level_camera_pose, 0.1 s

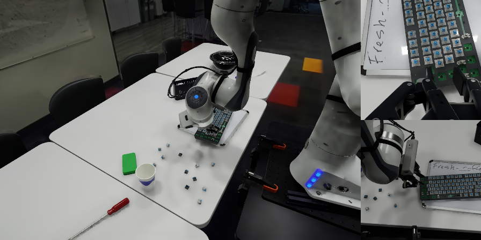R 106 605 726, 19 82 54, 82 17 -55, 34. Camera 689, -1 60 80, 100 2 0
R526651431519582554582517445034

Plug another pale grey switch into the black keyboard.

R516649431509591540576520438034
